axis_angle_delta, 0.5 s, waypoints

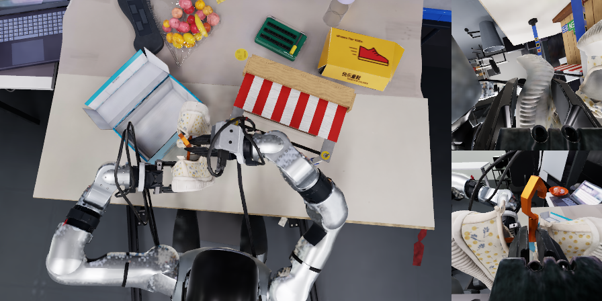R 271 113 316, -8 96 -27, 100 8 0, 10. L 214 122 198, 18 -92 -34, 96 9 26, 40. Camera 154 24 919, 19 3 -98, 17 -99 1

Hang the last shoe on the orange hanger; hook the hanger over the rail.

right position: -0.3 0.1 1.5; rotation: 0.28 -0.21 0.94 0.5; gripper: 0.0
left position: 0.1 0.0 0.0; rotation: -0.25 0.21 0.95 0.3; gripper: 2.6
